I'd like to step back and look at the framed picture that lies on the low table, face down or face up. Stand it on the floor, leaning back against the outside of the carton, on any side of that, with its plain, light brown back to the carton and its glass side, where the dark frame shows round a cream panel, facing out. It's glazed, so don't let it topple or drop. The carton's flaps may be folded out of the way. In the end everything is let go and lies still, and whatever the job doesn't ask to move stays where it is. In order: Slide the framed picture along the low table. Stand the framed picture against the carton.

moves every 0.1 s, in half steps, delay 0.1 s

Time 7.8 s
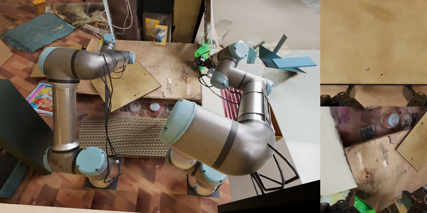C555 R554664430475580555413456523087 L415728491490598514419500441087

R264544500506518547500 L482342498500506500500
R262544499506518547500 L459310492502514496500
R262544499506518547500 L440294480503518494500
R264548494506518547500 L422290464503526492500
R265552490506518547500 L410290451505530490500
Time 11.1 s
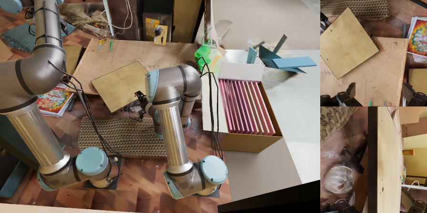C555 R463725424447543574475410535087 L363637461523596518403523501087

R472520537500498500460
R484512521500498500460
R491506511
R494504505500500500460
R496502501500500500460
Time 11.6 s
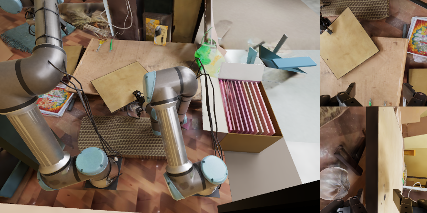C555 R459728429447543573475410535047 L363637461523596518403523501087

R499500501500500500460
R499498501500500500460
R500500500500500500460
R500500500500500500460
R504476493500500500460
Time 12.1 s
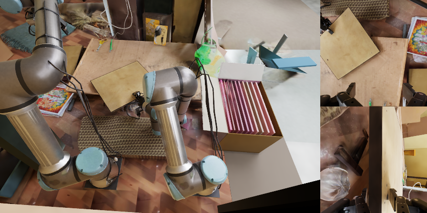C555 R459728429447543573475410534045 L363637461523596518403523501087

R510454485
R507424487
R504400493
R497386503500500500460
R491378511500500500460
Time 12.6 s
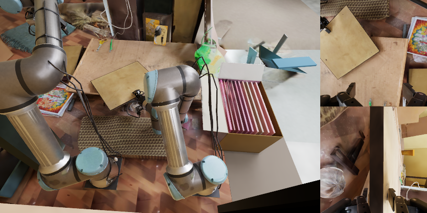C555 R460719428447543573475410535039 L363637461523596518403523501087

R487376518500500500461
R484374524501500501463
R476370533497500497465
R472364540493500496467
R466352546479500484469
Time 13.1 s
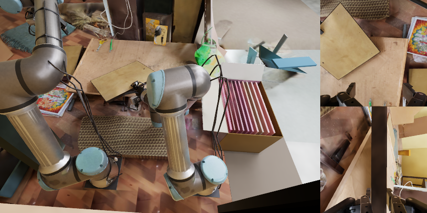C555 R458701431447544573475410536029 L363637461523596518403523501087

R466340549467500476471
R478328540457500469472
R491316528453500465473
R515308508453498465473
R536304491453498465490
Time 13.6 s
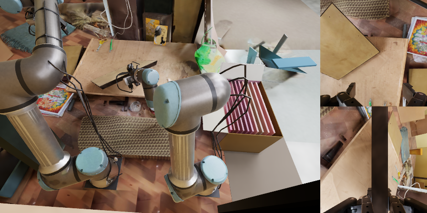C555 R454679439455564562463423552027 L363637461523596518403523501087

R554318479457498469490
R566332471463500472490
R554374476474500481490
R539414480485500487490
R522446488493500493490
